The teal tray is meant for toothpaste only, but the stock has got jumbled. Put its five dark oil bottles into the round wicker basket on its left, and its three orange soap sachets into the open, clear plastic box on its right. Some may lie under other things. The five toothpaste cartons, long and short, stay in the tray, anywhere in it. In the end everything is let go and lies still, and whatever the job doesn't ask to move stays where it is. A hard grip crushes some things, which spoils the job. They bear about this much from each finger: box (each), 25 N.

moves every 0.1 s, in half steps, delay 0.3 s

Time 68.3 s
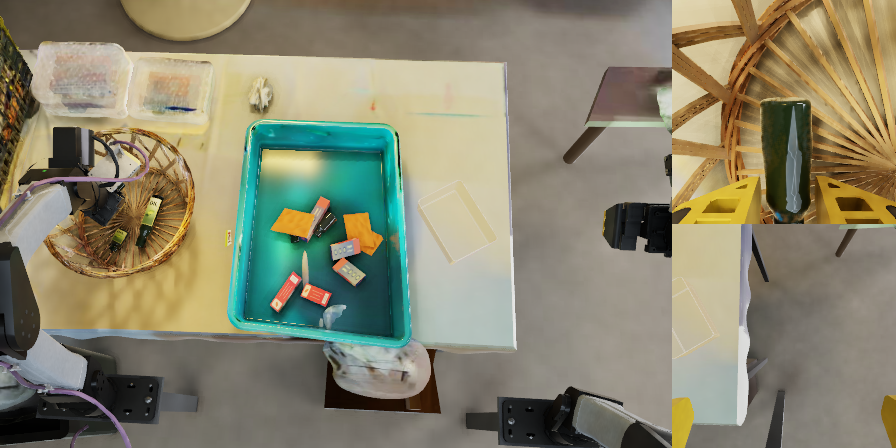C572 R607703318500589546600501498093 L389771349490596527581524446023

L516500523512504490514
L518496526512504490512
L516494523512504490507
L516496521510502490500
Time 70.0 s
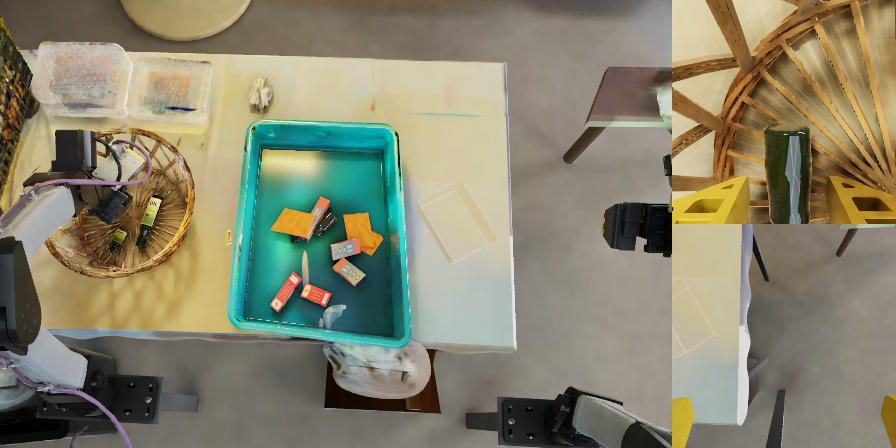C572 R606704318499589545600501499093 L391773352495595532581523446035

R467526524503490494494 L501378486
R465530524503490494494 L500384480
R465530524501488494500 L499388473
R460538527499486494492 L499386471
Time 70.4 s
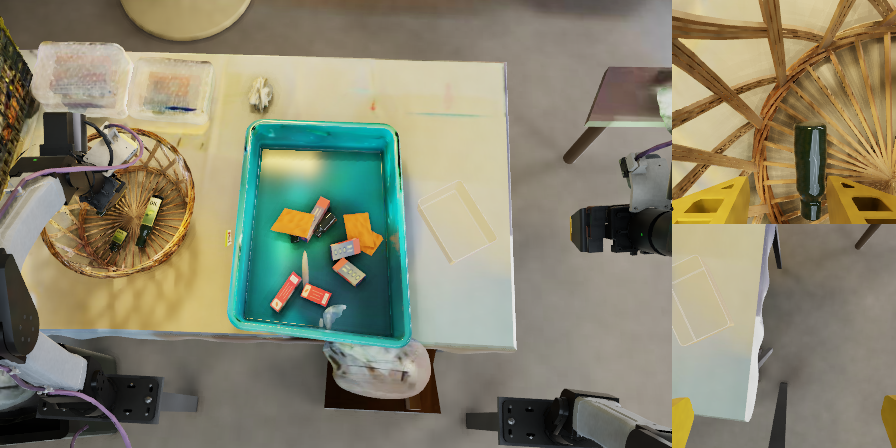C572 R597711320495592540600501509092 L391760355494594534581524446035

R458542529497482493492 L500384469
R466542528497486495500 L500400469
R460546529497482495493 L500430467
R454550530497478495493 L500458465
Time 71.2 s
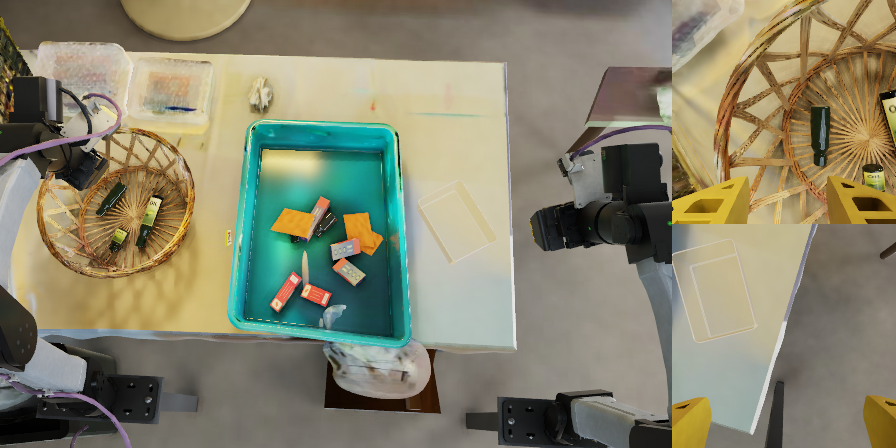C572 R583722325491593535596500527073 L391740355495595532581523446035

R437560531497468495489 L499468485
R435562530498468498493 L499474494
R440560527498472498500 L498488498
R445554524498476500500
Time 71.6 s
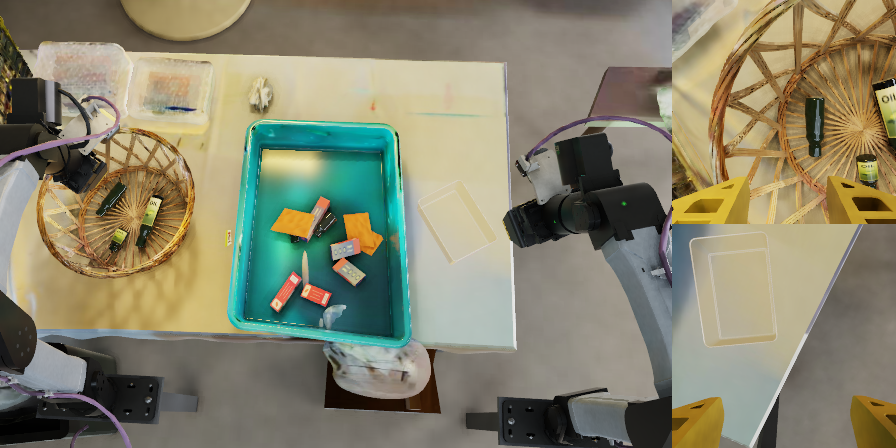C572 R574731329488595529591499542059 L391738353495595531581522446035

R451546521498480500500 L498506500
R467532514500486502500 L500506500
R470528510500488502500 L500504500
R472524509500490502500 L500506502
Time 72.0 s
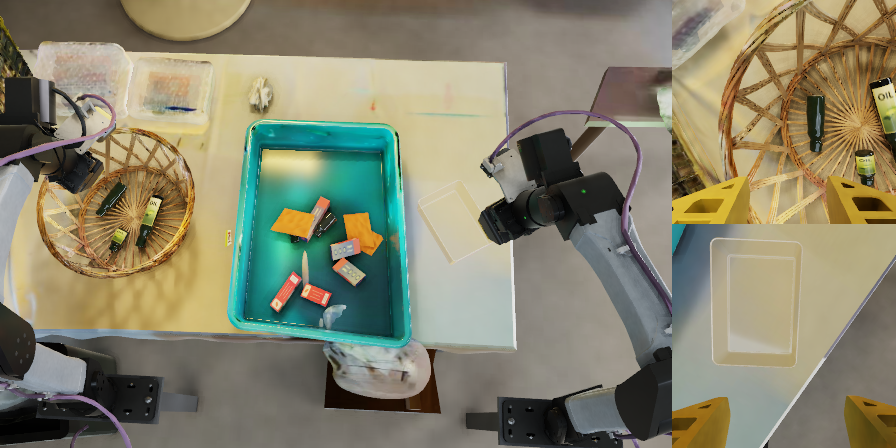C572 R566739332486596526585498553055 L391735352495594532581523446035

R470530507498490502500 L498504502
R471530505496490501500 L498504500
R475528505498490502500 L498504502
R475526505498490502500 L500504500
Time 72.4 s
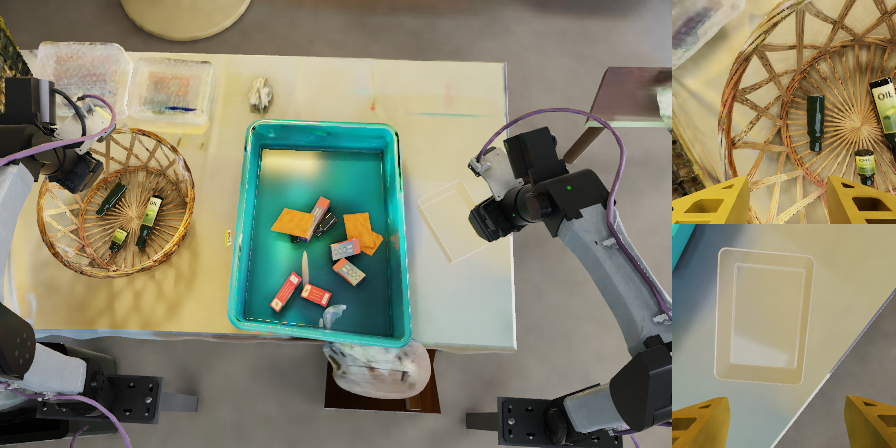C572 R562742334485595526583498556055 L391735352495594532581523446035

R475524505498492502500 L500504500
R475526503495492503500 L500504502
R480520500495492503500 L498504500
R484516501497494504500 L500504500
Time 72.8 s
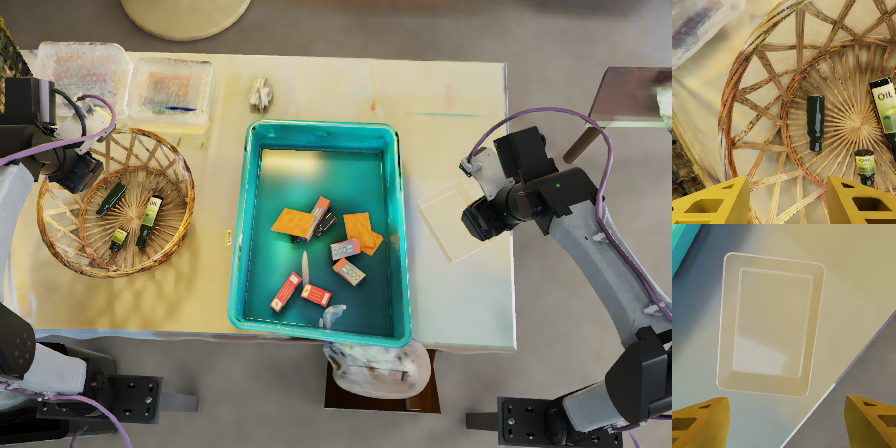C572 R560744335485596525581498558055 L391735352495594532581523446035

R486512499498494502500 L500504500
R486510499500494502500 L500504500
R486510499498494502500 L500504500
R486512499498494502500 L500504500
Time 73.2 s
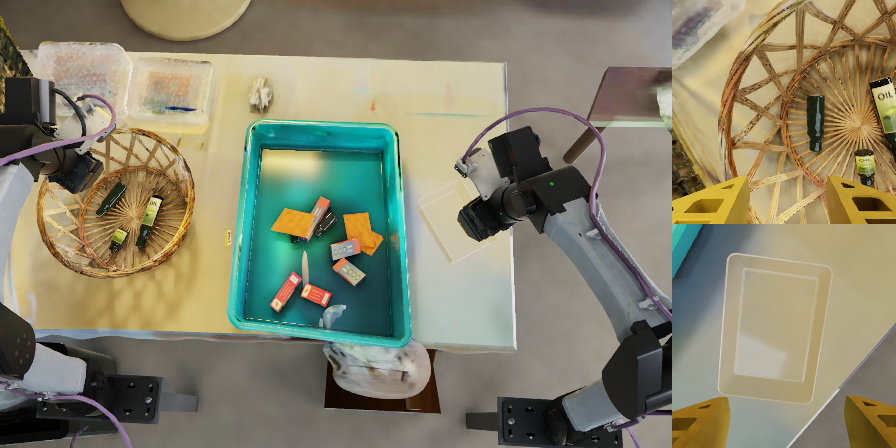C572 R559745336485596524581498559055 L391735352495594532581523446035

R490512498 L500504500
R492508499 L500504500
R496502499 L500504500
L500504500
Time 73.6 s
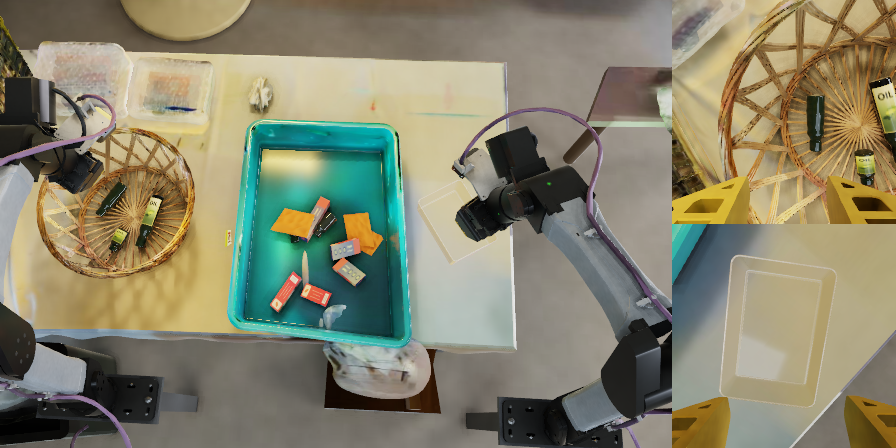C572 R558746336484596524580498560055 L391735352495594532581523446035

L500504500
hold
hold
hold
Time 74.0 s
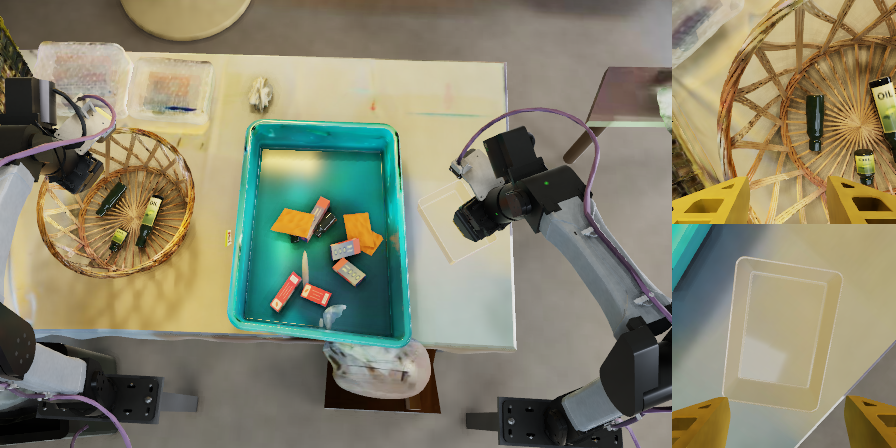C572 R557747336483596523579499561055 L391735352495595532581523446035

hold
R474500499500496500500
R447500498500492502500
R423498500502488502500
R413490508504488503500
R412480514507486505500
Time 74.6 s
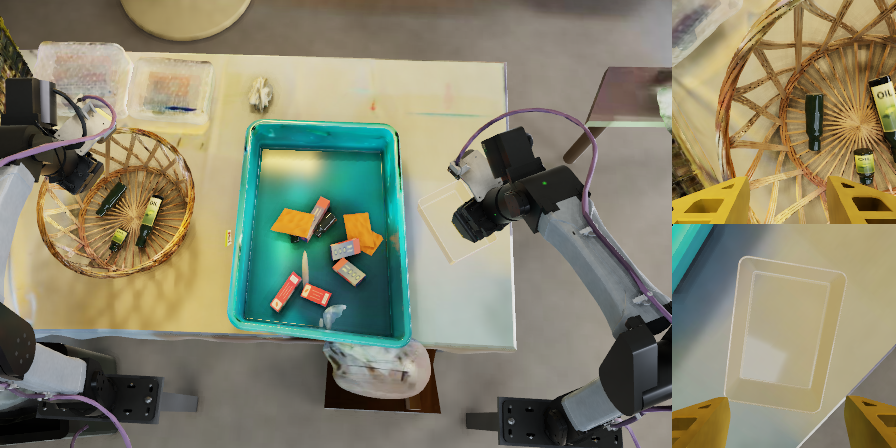C572 R555748335483596522578499563055 L391736352495595532581523446035

R413480516507486505500
R416482513505484505500
R415484510505482505500
R415484508505480507500
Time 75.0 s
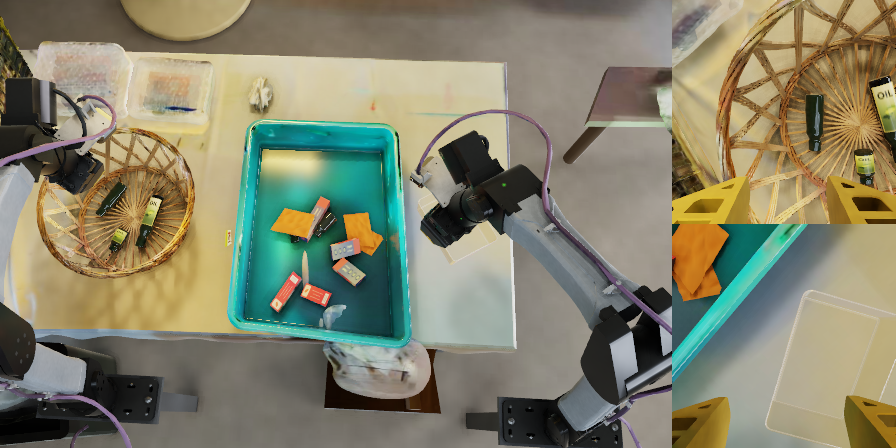C572 R541749334480596519570500571055 L391735352495595532581523446035

R416486504503478507500
R416486504505474505500
R414486502505472505500
R417488498504472503500
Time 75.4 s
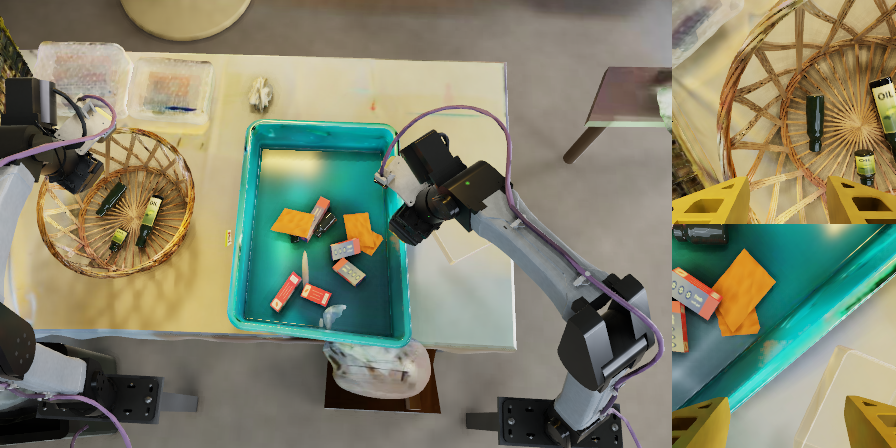C572 R527749335476595519561500579055 L391735352495594532581523446035

R417488496504472503500
R422490495502474502500
R422492493502474502500
R424496494500474502500
